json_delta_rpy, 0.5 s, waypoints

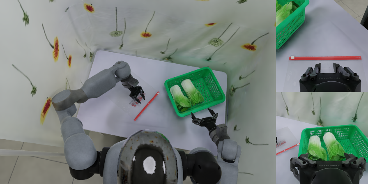R 298 -332 186, 78 23 -58, 27 -96 -1, 102. L 376 1 51, -34 -45 -82, -79 61 -1, 36. Camera 19 24 1280, 32 1 -95, 4 -100 1

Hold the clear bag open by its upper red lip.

{"left": {"position": {"x": -1.2, "y": -5.2, "z": -13.2}, "rotation": {"roll": 0.3, "pitch": -0.2, "yaw": 0.1}, "grip": 0.34}}
